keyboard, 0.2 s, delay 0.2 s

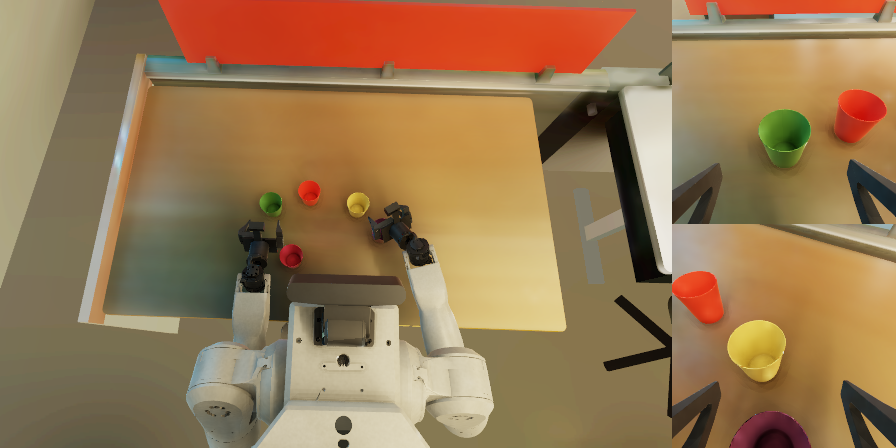R 167 1268 438, -43 49 76, 87 -1 50, 89. L -217 1253 395, 4 39 92, 100 1 -4, 89. Camera 1423, 1 95 30, 100 -1 0

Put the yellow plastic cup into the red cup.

R> a9 f6 w8 k1 q2
